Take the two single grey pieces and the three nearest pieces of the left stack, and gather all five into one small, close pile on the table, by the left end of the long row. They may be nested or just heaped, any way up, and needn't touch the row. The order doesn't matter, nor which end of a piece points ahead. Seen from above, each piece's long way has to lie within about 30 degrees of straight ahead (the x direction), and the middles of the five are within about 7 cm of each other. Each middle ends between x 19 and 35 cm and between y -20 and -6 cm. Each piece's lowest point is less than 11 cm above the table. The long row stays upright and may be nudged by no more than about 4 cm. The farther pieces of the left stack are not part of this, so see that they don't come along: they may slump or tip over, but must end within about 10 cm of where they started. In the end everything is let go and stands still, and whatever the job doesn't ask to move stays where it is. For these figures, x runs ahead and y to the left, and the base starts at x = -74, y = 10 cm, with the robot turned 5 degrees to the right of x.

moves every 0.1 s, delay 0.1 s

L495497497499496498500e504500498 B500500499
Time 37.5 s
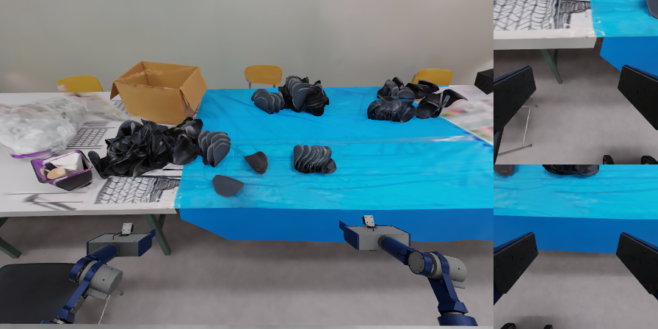C544 R598685366497567575600502503087e605636236 L407690362498569572600501501086e407636233 E500543

L482492487498486491500e517501493
L467487472496474483500e532501487
L458487452493466477500e543499484
L459490433492462475500e550495483
L466495420491462475500e552491483
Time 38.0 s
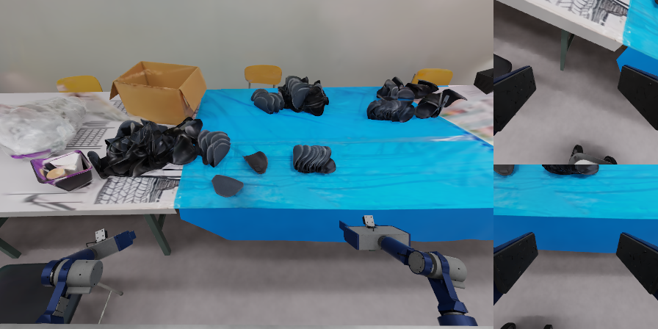C544 R598685366497567575600502503087e605636236 L392685347489577563588478542086e418636229 E500543

L479498417491466477500e548489486
L490497429493473482500e539489489
L497498454495483489500e524492493
L500500481498493496500e510496497
L499500496
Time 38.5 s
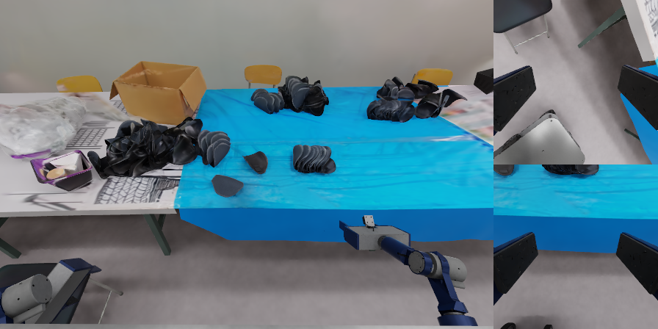C544 R598685366497567574600502503087e605636236 L384684313489588547548464580086e437632224 E500543

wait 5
B505499496
B510497493
B514496490
B517495489
B518494488
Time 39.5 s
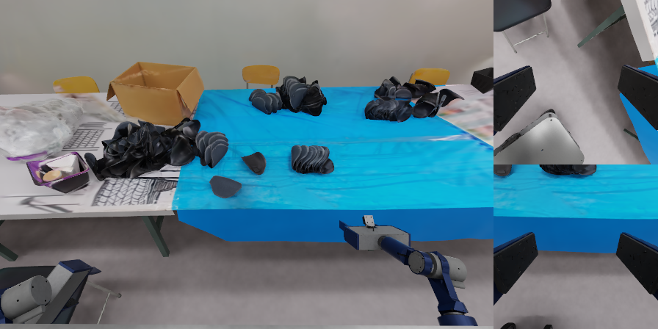C543 R595685370498567575600502502087e601637240 L380684319489588547549464579086e433632229 E500543

B519494488
B519494488
B519495488
B519495488
B519495488
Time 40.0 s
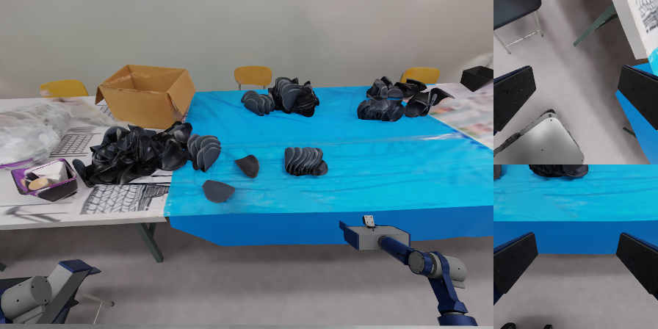C544 R594686366498567575600502502087e599638236 L378685316489588547549463579086e431633225 E500543

B519494488
B519494488
B518494488
B518494488
B518494488
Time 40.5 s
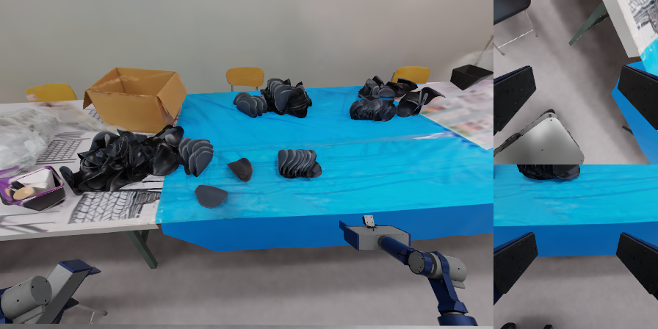C543 R596685367498567575600502502087e602636237 L381684316489588547549463579086e434632226 E500543

B519494488
B519495488
B519495488
B519495488
B519494488
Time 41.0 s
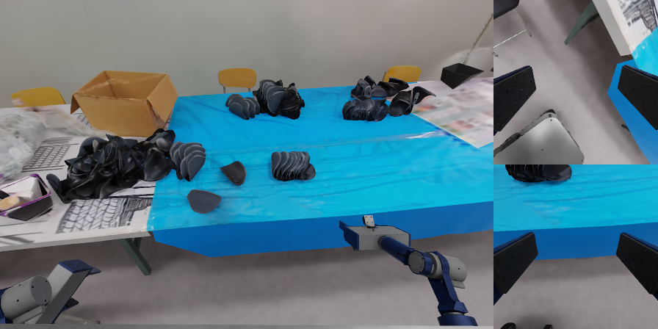C543 R589684367498567575600502501087e594635237 L374683317489588547549463579086e427631226 E500543

B519494488
B519494487
B519494488
B518494488
B518495488
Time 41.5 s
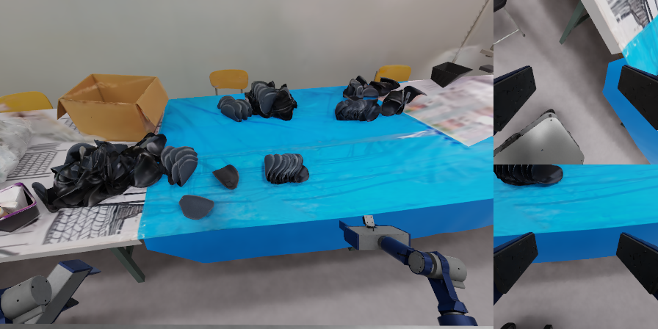C543 R595682369496567574600502503087e602633239 L380681316488588547548463580086e435629226 E500543

B518495488
B519495488
B519494487
B519494487
B519494488
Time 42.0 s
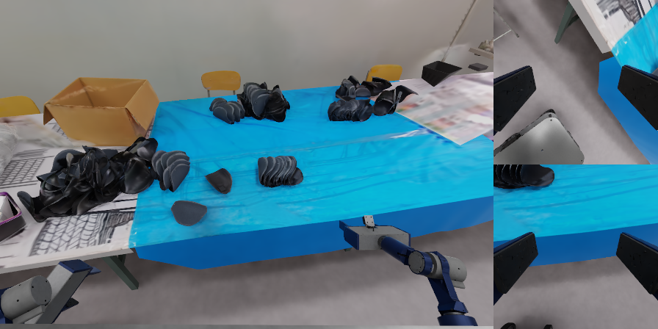C543 R594683369497567575600502502087e600635239 L379682318489588547549463579086e432630227 E500543

B519495488
B519495488
B519495488
B519494488
B519494488
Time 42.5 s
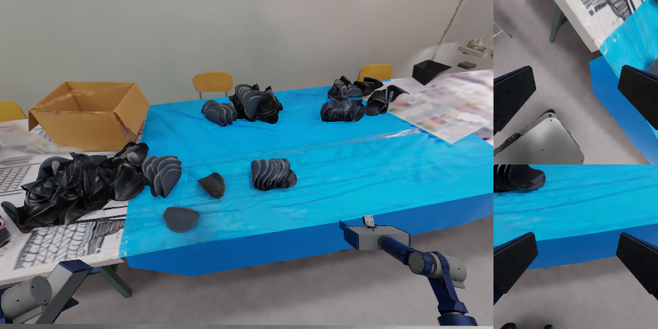C543 R593686372497567575600502502087e599638242 L378685321489588547549463579086e431633230 E500543

B519494488
B518494488
B518495488
B518495488
B519495488
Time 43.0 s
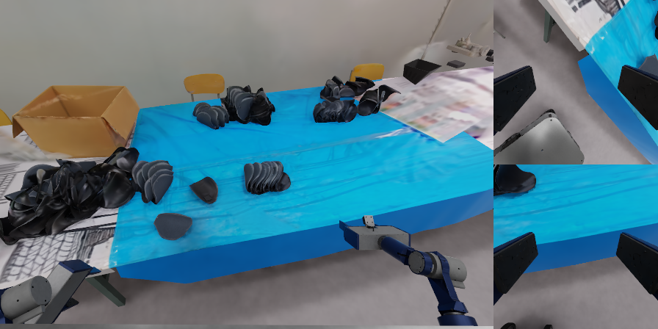C543 R597684366497567575600502502087e602636236 L381683314489588547549463579086e435631224 E500543

B519495487
B519494487
B519494487
B519494488
B519495488
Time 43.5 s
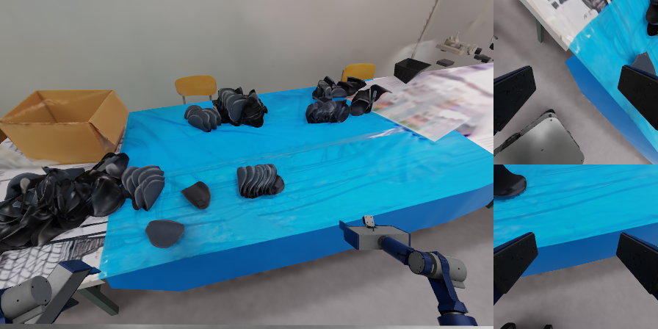C543 R596687370497567575600502502087e602638240 L381686318489588547548463579086e435634228 E500543

B519495488
B519495488
B519495488
B519494488
B519494488
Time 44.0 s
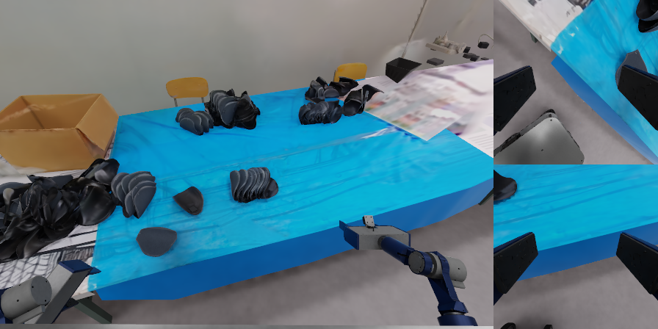C543 R596684368497567575600502502087e602636238 L380683317489588547549463579086e434631226 E500543

B519494488
B519495488
B519495488
B519495488
B519495488
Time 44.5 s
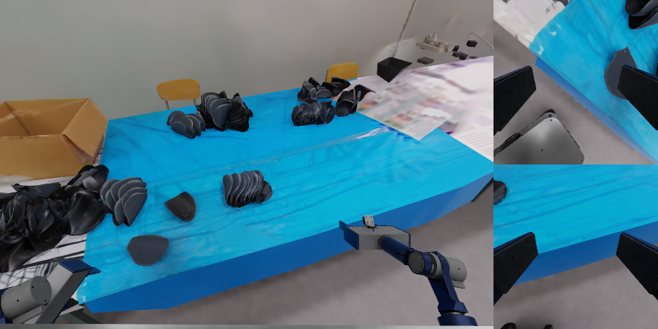C543 R595682368497567575600502503087e602634238 L380681316489588547548463580086e434629226 E500543

B518495488
B518495488
B518495487
B519494487
B519494488
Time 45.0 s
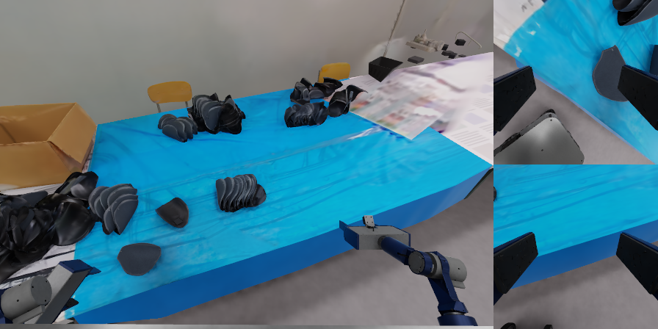C543 R596685369498567575600502502087e601637239 L380684319489588547549463579086e433632228 E500543

B519494488
B519495488
B519495488
B519495488
B519495488
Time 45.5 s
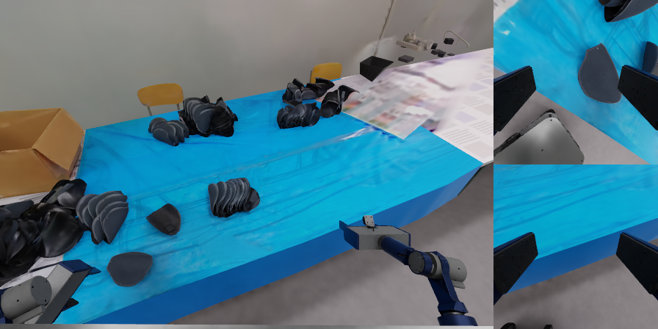C543 R595686369497567575600502502087e601637239 L380685318489588547549463579086e433633227 E500543

B519495488
B519495488
B519495488
B519495488
B519495488
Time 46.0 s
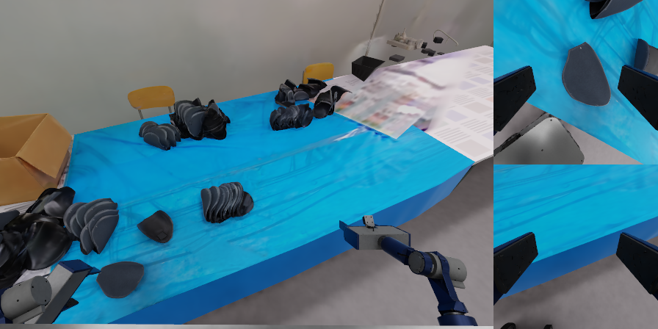C543 R596681368498567575600502502087e602632238 L381680317489588547549463579086e434628227 E500543

B519495488
B519494488
B519494488
B519494488
B519495488
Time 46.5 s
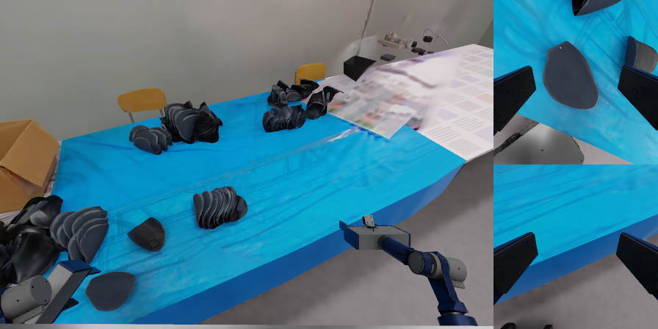C544 R594686368498567575600502502087e600638238 L379685317489588547549463579086e432633226 E500543

B519495488
B519495488
B519495488
B519495487
B519495487
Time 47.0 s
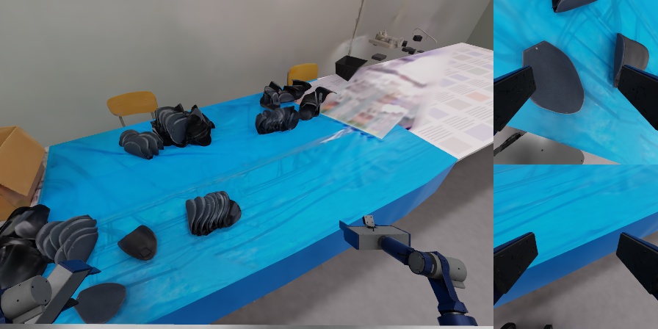C544 R593689364497567575600502502087e599641234 L378689313489588547549463579086e431637223 E500543

B519495488
B519495488
B519495488
B519495488
B519495488
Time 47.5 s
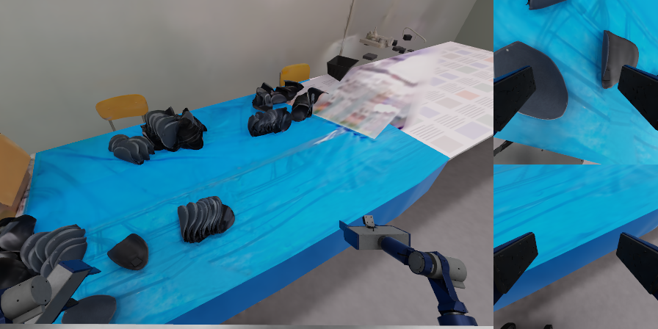C544 R594686361498567575600502501087e598638230 L378685313490588547550463579086e430633221 E500543

B519495488
B519495488
B519495488
B519495488
B519495487
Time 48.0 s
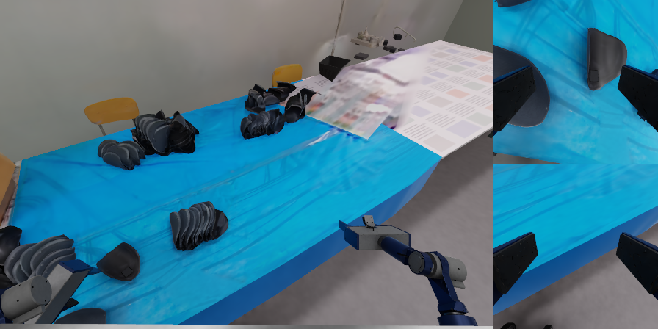C543 R596683369498567575600502502087e601635238 L380682318489588547549463579086e433630227 E500543

B514496491
B509497494
hold
hold
hold
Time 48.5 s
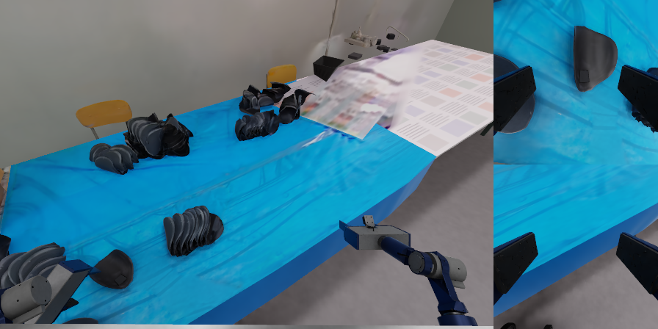C543 R594686370497567575600502502087e600638240 L379685318489588547548463580086e433633227 E502543

hold
hold
E678529
E678529
E636512
E566501
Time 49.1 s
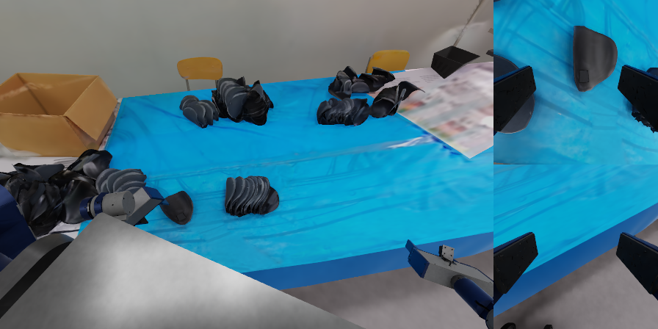C549 R633679324525567570594502465087e590631201 L414678357507588548575463556086e430626253 E524549

E516500
hold
hold
L500505503500500499460
L500510506500500499460
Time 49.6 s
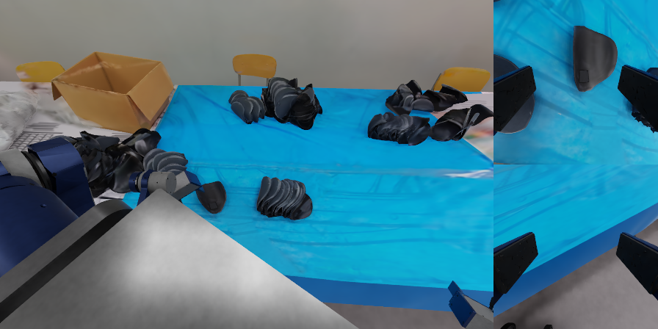C549 R657682289541567562583502444087e586634180 L452681372519587545586463536076e443629268 E535549

L500512507500500500469
L500512507500500500483
L500507504500500500492
L500507504
L500510506
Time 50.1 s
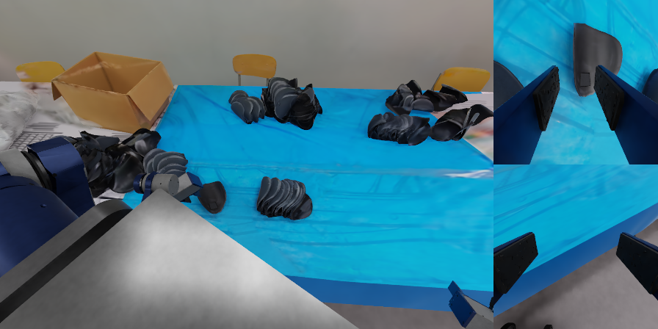C549 R657682289541567562583502444087e586634180 L453687375519587545586463536035e441630269 E535549

L500512507
L499512507
L500507505
L501507505
L502511506
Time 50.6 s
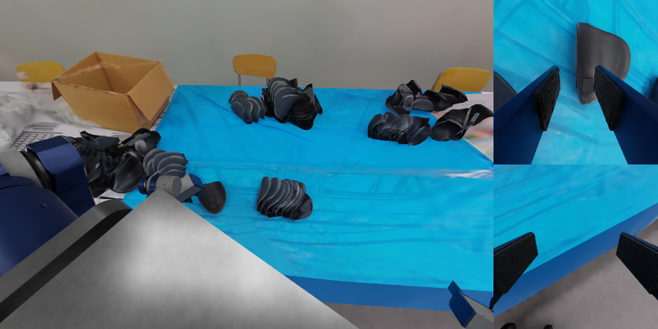C549 R657682289541567562583502444087e586634180 L453692378519587545586463536034e440631272 E535549

L502512507
L503511507
L503511506
L502510505
L502509505
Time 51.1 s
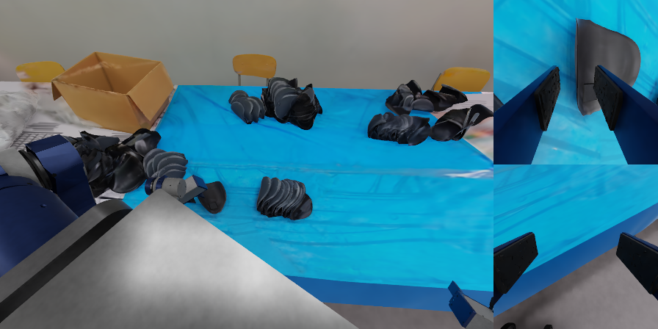C549 R657682289541567562583502444087e586634180 L454699381519587545586463536034e440631275 E535549

L502508505
L502507505
L501506504
L500503502500500500466
L500500500500500500466
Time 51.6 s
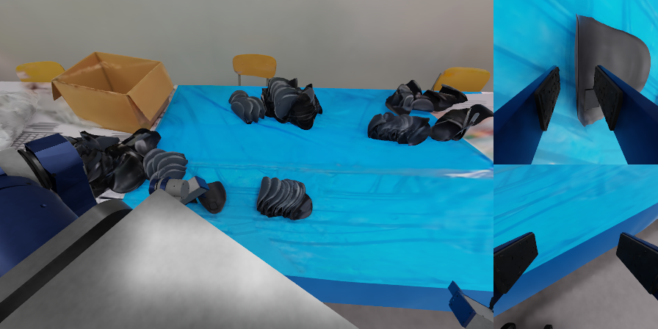C549 R657682289541567562583502444087e586634180 L455702383519587545586463536023e440632276 E535549

L500500500500500500488
hold
hold
hold
L500485500
L500471500
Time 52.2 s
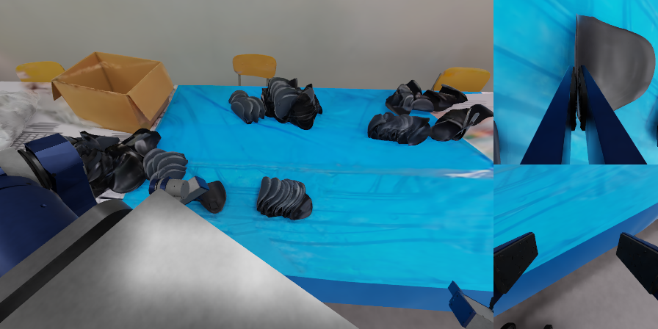C549 R657682289541567562583502444087e586634180 L455701383519587545586463536002e440632276 E535549

L501481500
L501496500
hold
hold
hold
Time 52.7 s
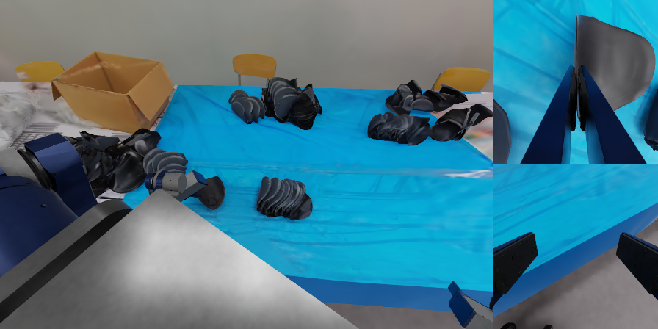C549 R657682289541567562583502444087e586634180 L454695384519587545585463537002e441632277 E535549

L525505500500506500498e505500504
L572514497500519500498e515500511
L583513496500522500498e517499513
L543504498500511500498e509499508
L509500500
hold
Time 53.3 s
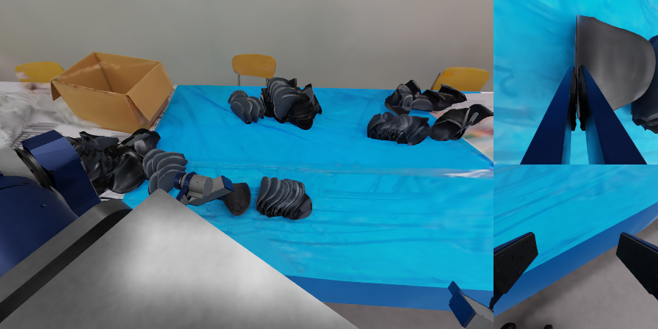C549 R657682289541567562583502444087e586634180 L480699382529587539591462516002e446631281 E535549

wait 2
L499505501
L499509501
L500506501500500500528
L500501500500500500528
L500500500500500500513
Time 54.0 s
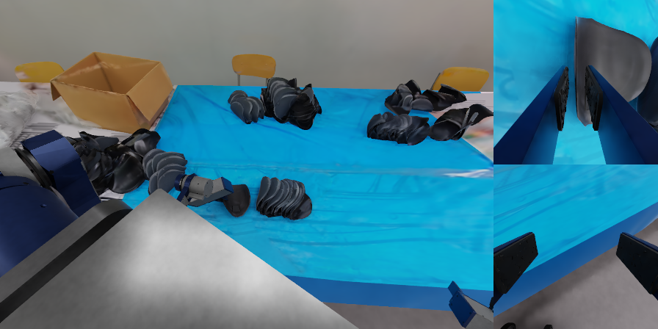C549 R657682289541567562583502444087e586634180 L479702382528587539591463516029e445632281 E535549

hold
hold
hold
L494480491
L487460481
L478465490502507500527
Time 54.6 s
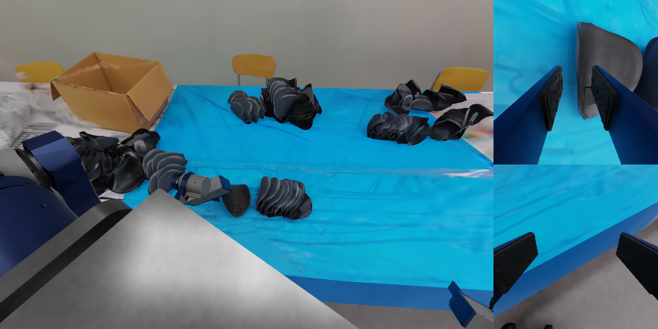C549 R657682289541567562583502444087e586634180 L477696380528587540591463517029e443632280 E535549

L473476501503515499527
L469480506503517500508
L469480507504516500500
L469479508504516500500
L469480507503516500500
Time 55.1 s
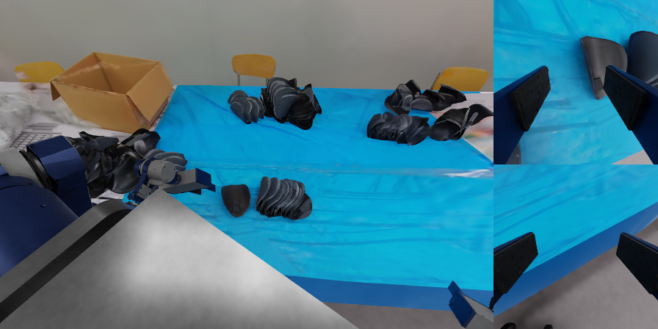C549 R657682289541567562583502444087e586634180 L463683381539585536592462490055e423633284 E535549

L470479507503516500500
L469479507504517500500
L470479507504517500500
L470479507503516500500
L470479507503516500500
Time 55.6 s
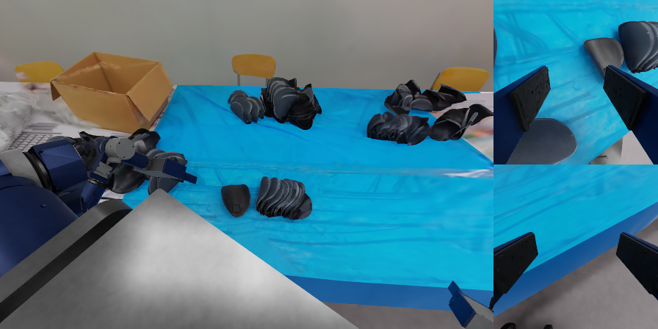C549 R657682289541567562583502444087e586634180 L448672385550582528584463460055e400627295 E535549

L470479507504516500500
L483488504502509500500
L495496501
hold
hold
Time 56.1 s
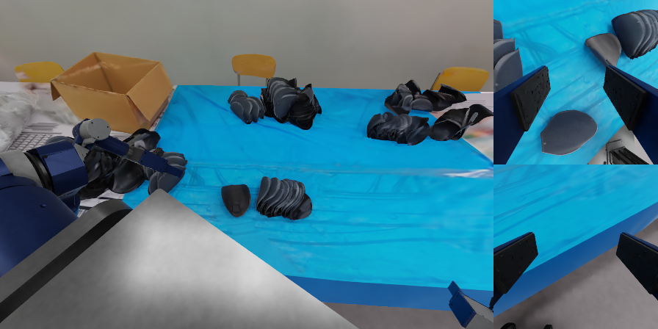C549 R657682289541567562583502444087e586634180 L438665387554581522576465445055e390621302 E535549

hold
L495502503500500501500e501500502
L480508511501500503500e503500507
L462514518501500504500e506500512
L450519520501500504500e508500518
L448520517501501502500e509499520
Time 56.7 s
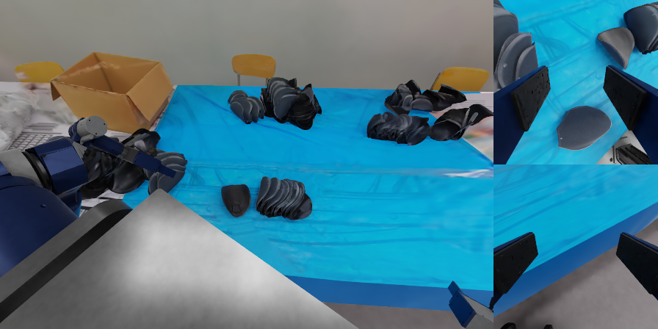C549 R657682289541567562583502444087e586634180 L424672393550584522577469444055e392621306 E535549

L452521510500502500500e510499522
L462519504499503498500e510498522
L474516499499503496500e509497520
L485512497500502496500e508498515
L493507498500501497500e505499508
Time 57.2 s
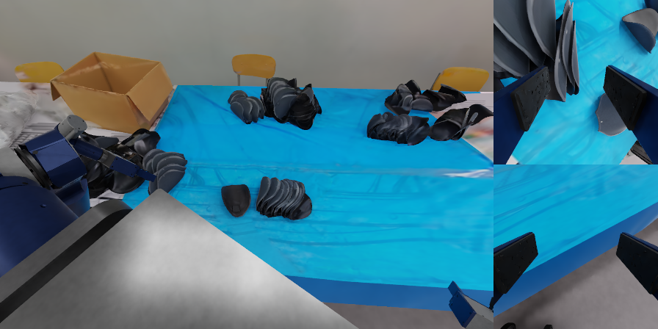C549 R657682289541567562583502444087e586634180 L407681394553582519573467440055e396621315 E535549

L498502500e501499504
hold
hold
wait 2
L501505501
L501511502
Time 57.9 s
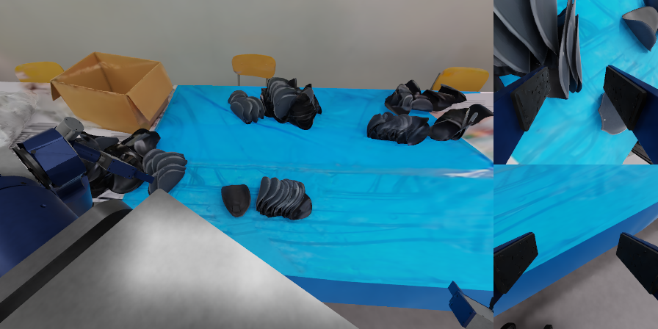C549 R657682289541567562583502444087e586634180 L406682394555581519572465440055e397620317 E535549

L501513503
L501509502
L503507502
L505507502
L506508502
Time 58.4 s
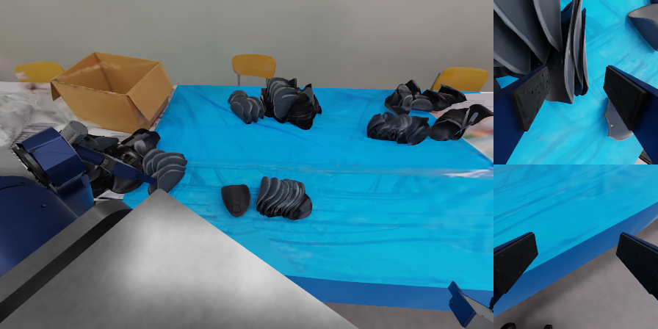C549 R657682289541567562583502444087e586634180 L406687396555581519572466440055e398620318 E535549

L505507502
L505506502
L504506502
L503505501
L503504501
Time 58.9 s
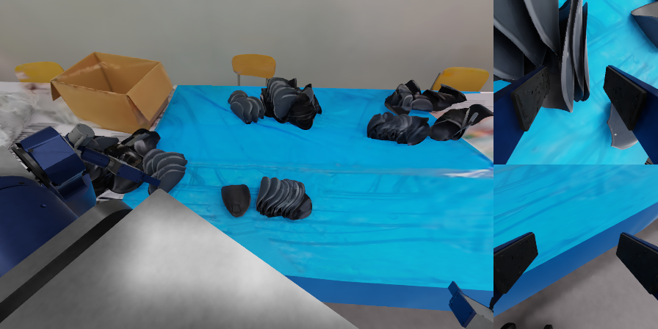C549 R657682289541567562583502444087e586634180 L409691396555581519572466440055e399621319 E535549

L503504501
L503504501
L502503501
L502503501
L502503501
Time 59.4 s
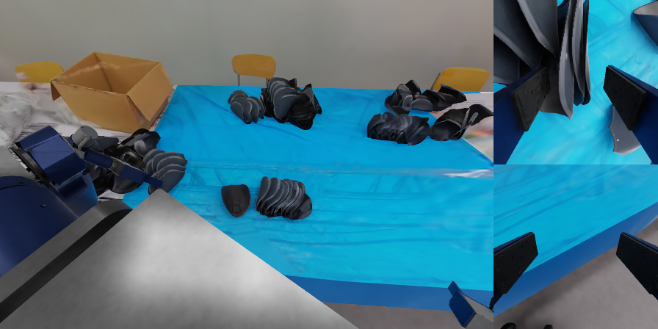C549 R657682289541567562583502444087e586634180 L410693397555581519572466440055e400621319 E535549

L502503501
L502503501
L502503500
L502503501
L503503501
